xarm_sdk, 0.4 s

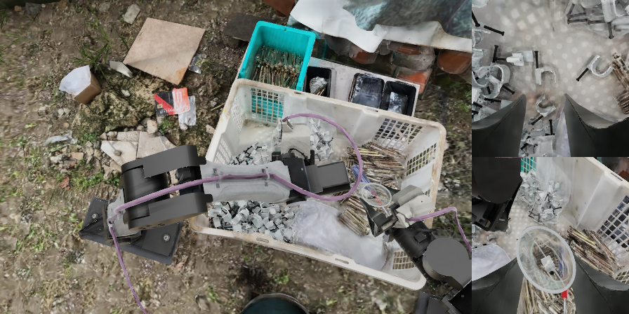R 196 -114 405, 65 71 -27, 74 -68 1, 46. L 198 48 286, 37 11 -92, 28 -96 0, 40. Camera 58 16 1224, 17 18 -97, 27 -95 -13
right.set_servo_cartesian([195.9, -113.5, 404.8, 178.6, -74.6, 48.7])
right.set_gripper_position(451)
left.set_servo_cartesian([198.3, 47.9, 286.2, 180.0, -22.9, 16.2])
left.set_gripper_position(387)

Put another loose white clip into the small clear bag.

right.set_servo_cartesian([195.8, -113.4, 404.5, 178.4, -74.6, 48.9])
right.set_gripper_position(439)
left.set_servo_cartesian([205.5, 53.0, 284.6, 181.1, -25.9, 15.3])
left.set_gripper_position(389)
